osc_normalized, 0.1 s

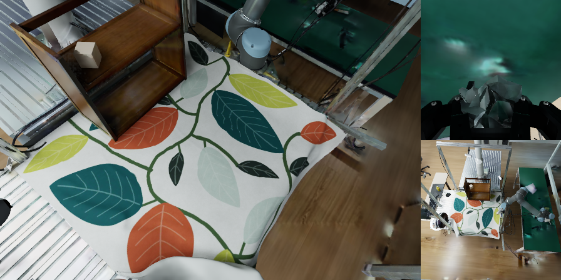R -550 91 57, 13 -40 -91, 95 30 0, 43. Camera 774 312 756, -41 -26 -87, -61 79 5

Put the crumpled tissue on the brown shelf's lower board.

[0.115, 0.002, 0.057, 0.000, 0.000, 0.000, 0.91]
